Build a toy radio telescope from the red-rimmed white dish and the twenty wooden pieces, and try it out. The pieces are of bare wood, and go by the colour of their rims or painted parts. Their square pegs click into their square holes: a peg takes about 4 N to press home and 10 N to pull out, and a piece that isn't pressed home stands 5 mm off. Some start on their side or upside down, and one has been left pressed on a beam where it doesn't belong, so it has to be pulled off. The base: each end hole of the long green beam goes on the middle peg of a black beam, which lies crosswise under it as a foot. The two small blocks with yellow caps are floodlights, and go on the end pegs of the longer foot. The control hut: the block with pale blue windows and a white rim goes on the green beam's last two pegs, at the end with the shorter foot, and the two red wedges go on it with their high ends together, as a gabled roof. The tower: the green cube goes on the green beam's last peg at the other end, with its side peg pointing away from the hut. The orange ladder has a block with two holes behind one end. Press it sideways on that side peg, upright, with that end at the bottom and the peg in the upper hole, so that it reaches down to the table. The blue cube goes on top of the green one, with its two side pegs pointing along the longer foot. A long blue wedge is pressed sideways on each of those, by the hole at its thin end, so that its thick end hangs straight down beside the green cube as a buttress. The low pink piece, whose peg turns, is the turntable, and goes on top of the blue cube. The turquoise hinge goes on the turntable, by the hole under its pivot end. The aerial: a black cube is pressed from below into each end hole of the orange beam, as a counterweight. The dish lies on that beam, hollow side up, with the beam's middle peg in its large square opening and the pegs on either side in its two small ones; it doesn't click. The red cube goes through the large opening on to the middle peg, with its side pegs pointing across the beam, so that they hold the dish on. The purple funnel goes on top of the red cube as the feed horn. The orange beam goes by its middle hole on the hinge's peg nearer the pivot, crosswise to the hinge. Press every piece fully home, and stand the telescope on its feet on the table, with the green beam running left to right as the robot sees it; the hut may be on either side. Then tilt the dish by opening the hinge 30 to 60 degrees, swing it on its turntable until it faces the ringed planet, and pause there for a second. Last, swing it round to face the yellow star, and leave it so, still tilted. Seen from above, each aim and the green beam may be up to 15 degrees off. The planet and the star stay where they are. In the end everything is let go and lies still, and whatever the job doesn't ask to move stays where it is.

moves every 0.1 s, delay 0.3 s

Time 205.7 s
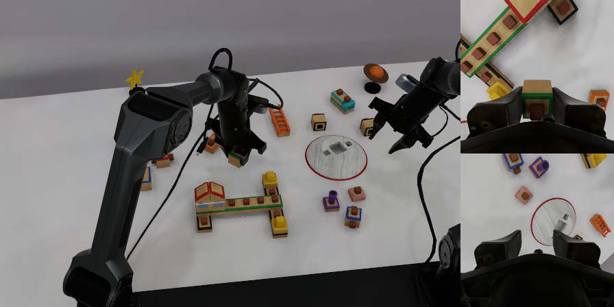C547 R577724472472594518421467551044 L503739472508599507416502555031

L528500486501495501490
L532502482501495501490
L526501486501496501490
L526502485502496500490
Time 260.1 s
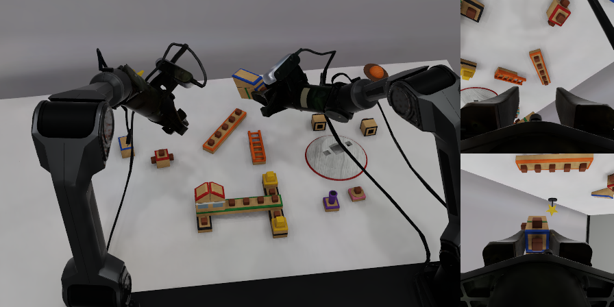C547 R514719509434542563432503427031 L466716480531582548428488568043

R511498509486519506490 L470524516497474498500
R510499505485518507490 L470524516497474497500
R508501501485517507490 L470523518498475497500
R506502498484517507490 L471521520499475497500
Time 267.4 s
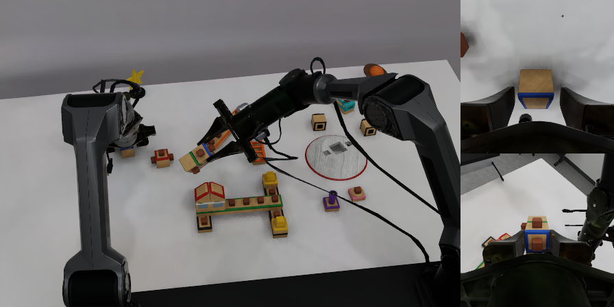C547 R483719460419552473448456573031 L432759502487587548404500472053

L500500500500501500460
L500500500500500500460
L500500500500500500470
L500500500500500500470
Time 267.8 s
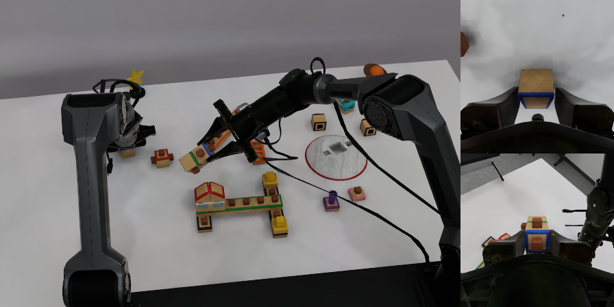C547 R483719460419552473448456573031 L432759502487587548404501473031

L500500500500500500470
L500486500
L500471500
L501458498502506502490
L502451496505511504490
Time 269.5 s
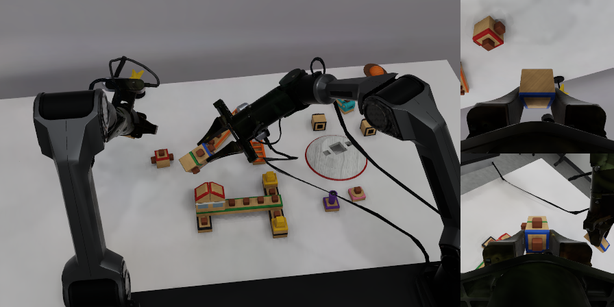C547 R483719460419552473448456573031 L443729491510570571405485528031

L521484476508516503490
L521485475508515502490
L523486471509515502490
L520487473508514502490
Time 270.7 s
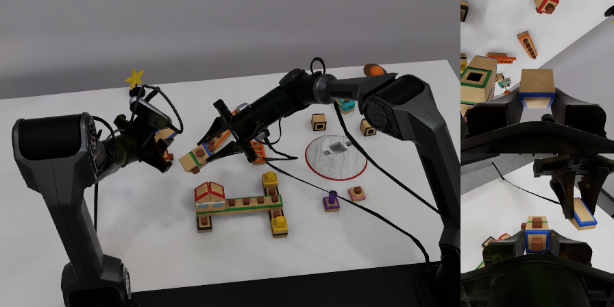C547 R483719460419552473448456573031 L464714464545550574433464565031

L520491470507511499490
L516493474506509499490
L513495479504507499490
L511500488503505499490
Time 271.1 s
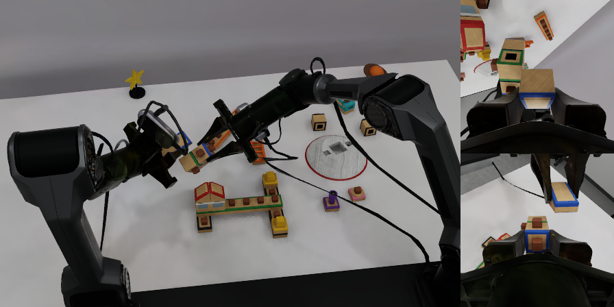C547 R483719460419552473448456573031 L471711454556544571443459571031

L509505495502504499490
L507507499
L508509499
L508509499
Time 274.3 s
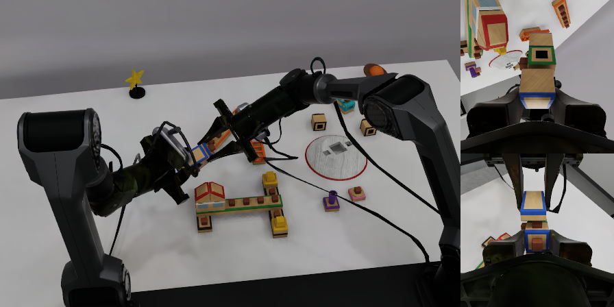C547 R483719460419552473448456573031 L478716452562539568448456573031

L500499505
L500499505
L499499504
R500500498 L499499503
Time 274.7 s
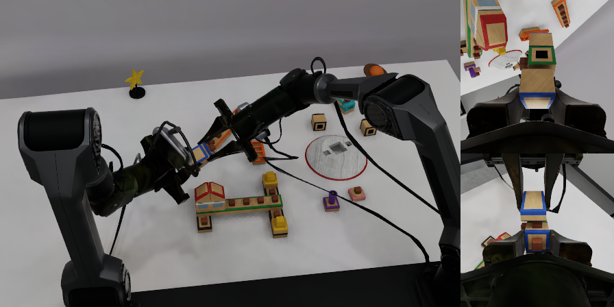C547 R483719460419552473448456573031 L478716452562539568448456573031

R499500497 L499500502
R499500497
R500500498
hold
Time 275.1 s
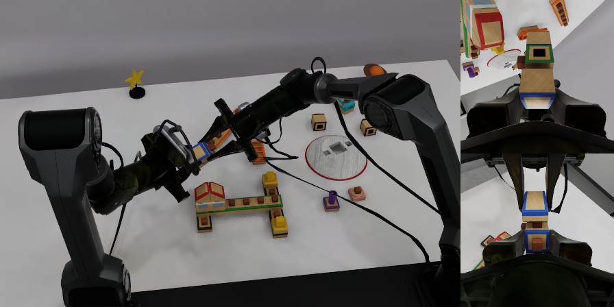C547 R483719460419552474448456573031 L478716453562538568448455573031

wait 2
L500501501
L501502503
R496489493500498503490 L500509503498499500490
R490478484500495505490 L498515504496499501490
R489477482500495505490 L497515503496499501490
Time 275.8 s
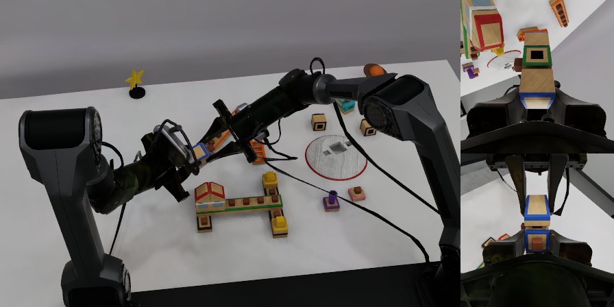C547 R483719459419551473448456573031 L478716453562539568448455573031

R485470476499493507490 L496517501493495503490
R481461469499491509490 L494520499490491504490
R481462469498491509490 L494519498490498505490
R481462468498491509490 L493517498490505504490
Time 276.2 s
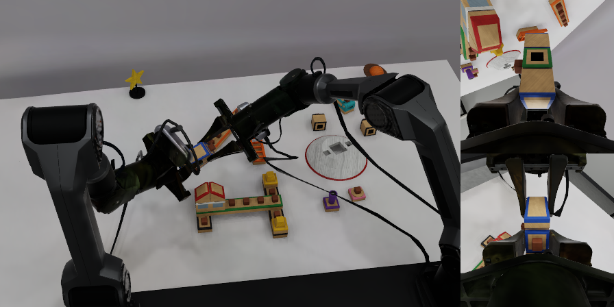C547 R483719460419552474448456573031 L478717455562538568448455573031

R481462468498491509490 L494517498492503498490
R482463469498491509490 L495518497496497494490
R483464469499490509490 L496518497498496500490
R483463468499490509490 L495516496500497508490
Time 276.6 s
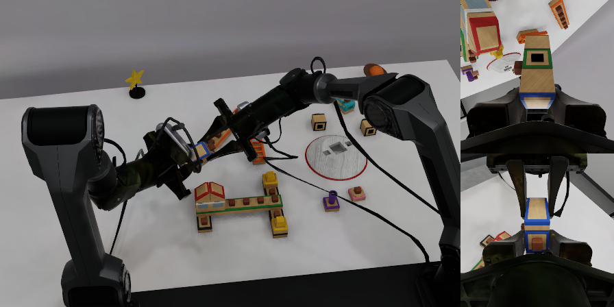C547 R483719461418552474449456574031 L478717455563540566450456575031

R483462468497491509490 L495515496495497506490
R484464469497491508490 L495516496491497503490
R488475475496493506490 L497513496491498502490
R491482480495495504490 L498511497493499501490
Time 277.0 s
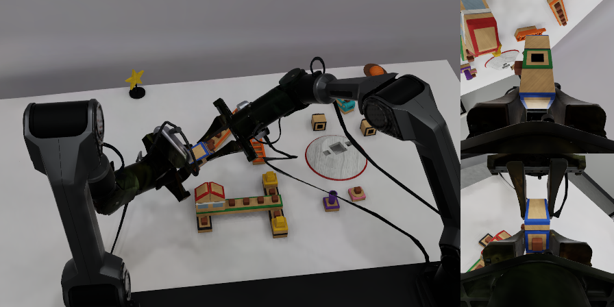C547 R483719461419552475448453571031 L478717455562536569448453571031

R494487484496496503490 L499509497494499501490
R495490487496497503490 L499508498495499501490
R495490487496497503490 L499508497495499501490
R497493489497497502490 L499507497495499501490
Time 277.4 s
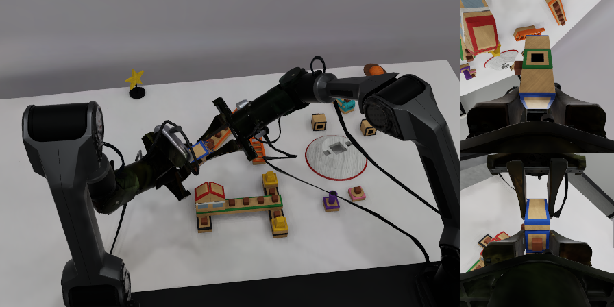C547 R483718460419552475448453571031 L478717455562537569448454572031

R498496491497498501490 L499506497496499501490
R499498493497499501490 L499505497496500500490
R500500495497499500490 L500503497497500500490
R501503496497500500490 L500502496497500500490
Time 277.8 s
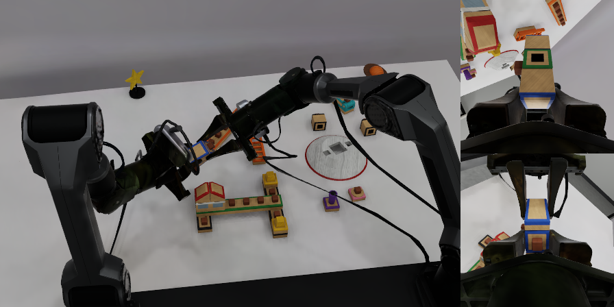C547 R483718460418552474448453571031 L478717455562537569448454572031

R502504498497500499490 L500501496
R503506500497501499490 L500500496
R503506500497501499490 L500501497
R503506500 L501501497
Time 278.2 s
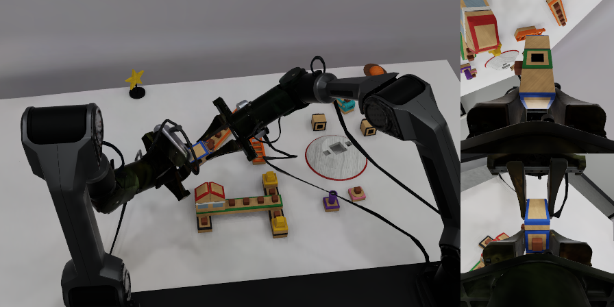C547 R483718460418551474448454572031 L478716455562538569448454572031

R503506500 L501502498
R503507500 L501502498
R503507500 L501502498
R503506500 L500502498
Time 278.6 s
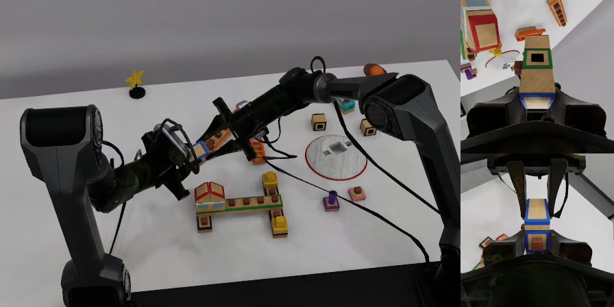C547 R482718460418551474448454572031 L478716455562538569448454572031

R502505501 L500501498
R502505501
R502504502
R502503502
R502503502
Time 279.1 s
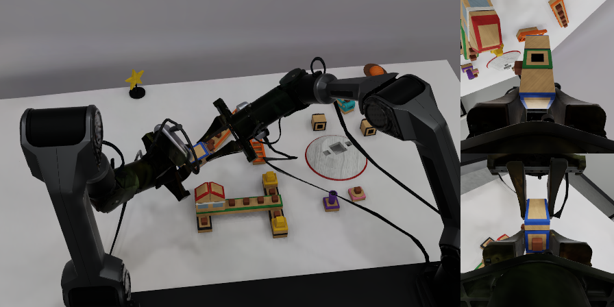C547 R483718459418551473448455573031 L478717454562539568448455573031

R501503502
R501503502
R501502502
R501502502
R501502501
R501502501
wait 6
L500500500501500500514
L500499500501500500514
L500499500501500500512
hold
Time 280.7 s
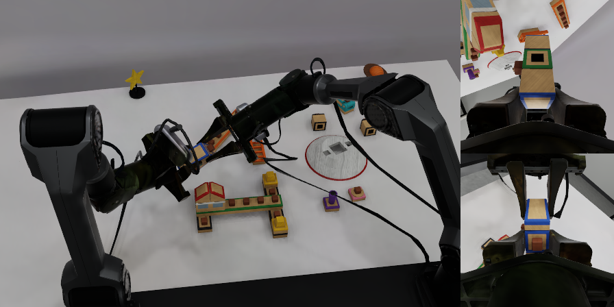C547 R483719459418551472448456573031 L478717454562540568448456573032

hold
R499499501
R499498501
R511502506503500499490 L496498495
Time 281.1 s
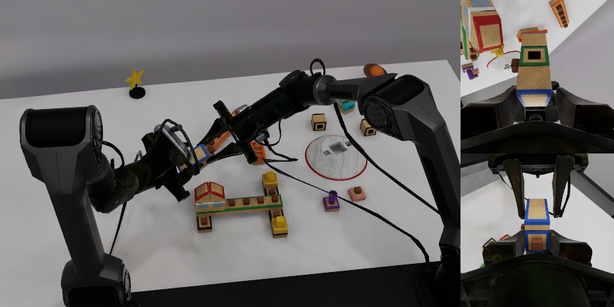C547 R483719459419551472448457573031 L478717454562539568448455573043

R524505511505501499490 L492495490
R537505510508502498490 L489498496497499500500
R545502509511503498490 L489501505495498500500
R548502506513503497490 L487504514493496501500
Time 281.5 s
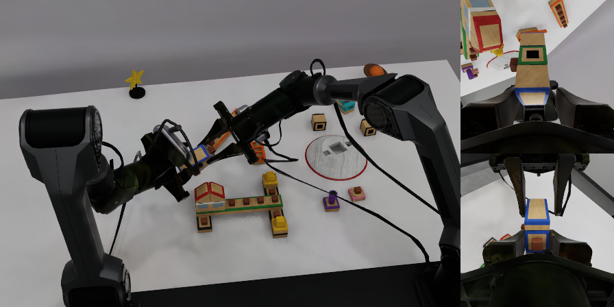C547 R485720459419552472447457573031 L477716452562539568448455573043

R545499505513503497490 L490510525491494503500
R544497505514503498490 L492516534489493504500
R544498505513503498490 L495521540487491504500
R531498505510502499490 L496518530489493502500
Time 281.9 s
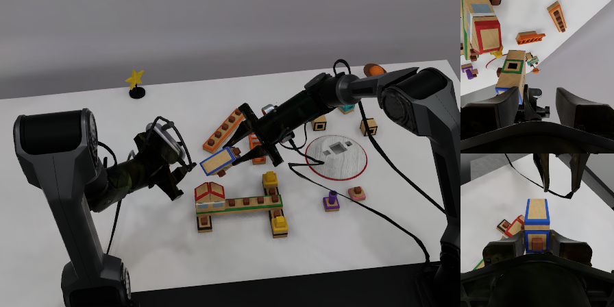C547 R500722460420557480448452570031 L474716455560542568446459573043

R531498506510502499490 L498518531489491502500
R535497505511503498490 L500518535488490502500
R542497505513504498490 L501520541487488502500
R531497506510503498490 L499515530490491501500
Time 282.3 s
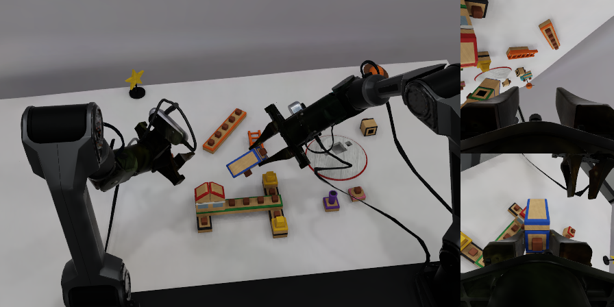C547 R511722460421561487447446566031 L473721465553551567441465573043

R531498506510503498490 L501515528490490501500
R535498505510503498490 L504516530490488501500
R543499503512503498490 L507517536489486501500
R546500504513504497490 L508517536488485501500
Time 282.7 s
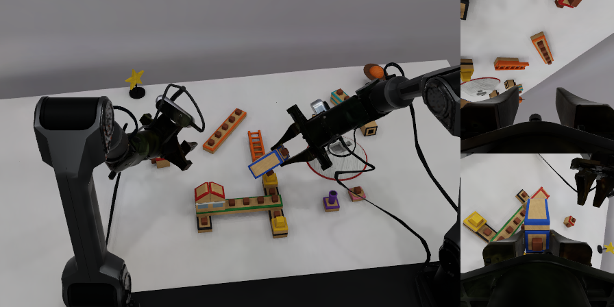C547 R523722460423563495448441562031 L473725476546559567435472570043

R546500504513504497490 L509517534488484500500
R546499505513504497490 L511516532489484500500
R546499505513503497490 L513516528490484499500
R546499504513503497490 L515515526490483499500
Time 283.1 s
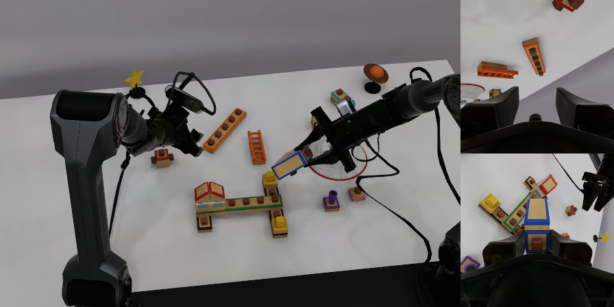C547 R537722460425566505448436556031 L476730487536566566425478563043

R546500503513503497490 L516514524491483499500
R546500501513502496490 L518513521491483499500
R546500500513501496490 L520513518491483498500
R544500499512501497490 L520513515492483498500
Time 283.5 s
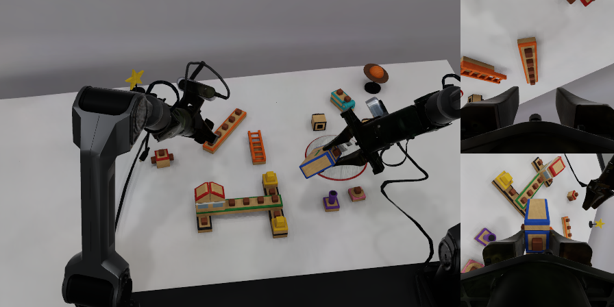C547 R552723461427567517448431551031 L481735496526572564416485551043

R543500498512501497490 L526515513491480498500
R543499497512500497490 L531515511491478498500
R528498497509499498490 L536516506490476498500
R513498497505498499490 L537516500490476497500
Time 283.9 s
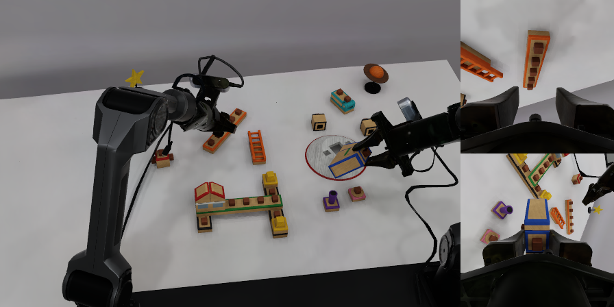C547 R567723462431567528447427544031 L489739502517577562407492536043

R502498497503498500490 L524512498493482498500
R498498497 L520510494494484498500
R498498497 L518509493495485499500
R498497498 L518508492495486499500
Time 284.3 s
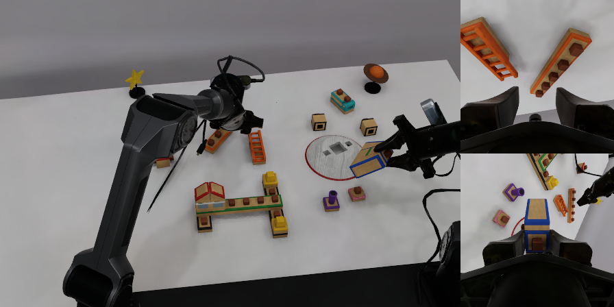C547 R575724462433567533446426540031 L502744503506582557401498515043

R498497499 L519507491495488499500
R499498499 L511504494497492500500
L507504496498493500500
L505505496498494501500
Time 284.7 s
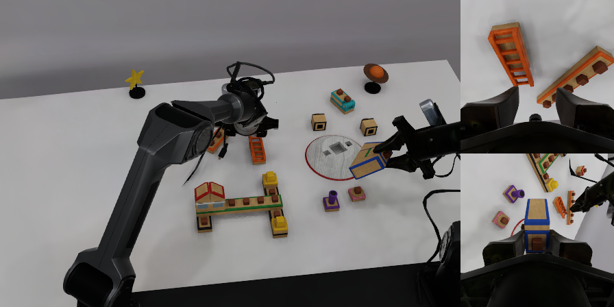C547 R574723461432566533446425538031 L508747502501585553400500502043

L505505496498494501500
L506505496498494501500
L506504496498495500500
L506504496498495500500
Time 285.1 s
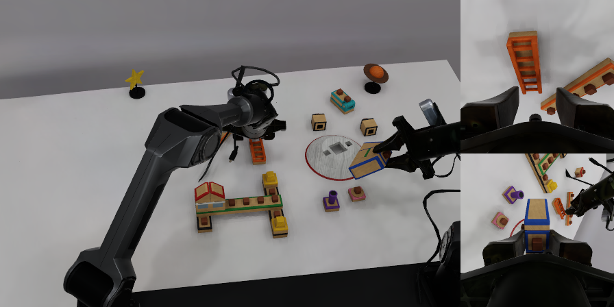C547 R574723461432566532446425538031 L510749501499586552400501496043

L505504496499495501500
L503502497499496501500
L502501498499497501500
L500499499
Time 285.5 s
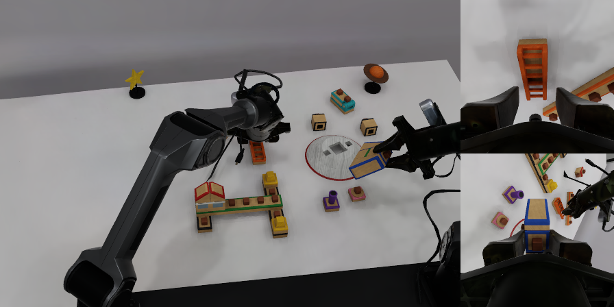C547 R574723461432566533446425538031 L513751500498586550400502492043

L499498499
L499498499
L499498499
hold
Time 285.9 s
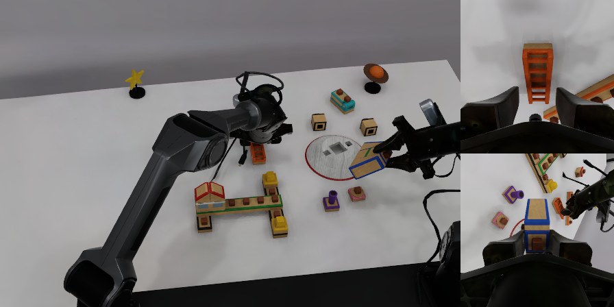C547 R574723461432566533446425538031 L513752499497587550400502491043

hold
hold
hold
hold
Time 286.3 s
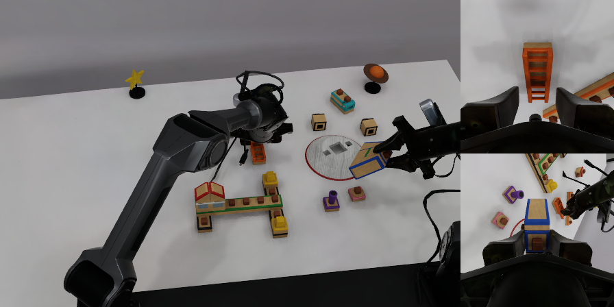C547 R574723461432566533446425538031 L513751499496587549401501490043

hold
L499506503501500501510
L498511504501500501510
L498513504500500501506
L499510504
